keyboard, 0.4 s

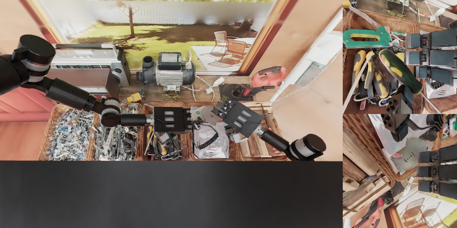R 268 726 334, 21 90 37, 27 31 -91, 51, tips -112 -61 134, -114 -118 133, -90 -138 134, -67 -158 127. L 16 727 260, -19 98 9, 72 7 69, 10, tips -113 71 126, -103 105 124, -63 101 116, -41 120 109. Base. Head 0 63. Camera 864, 1 89 45, 100 -1 0

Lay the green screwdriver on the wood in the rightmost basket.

R> d11 r24 s23 i11 q8 l3 x1 L> d23 r26 w4 k13 q8 l4 x1
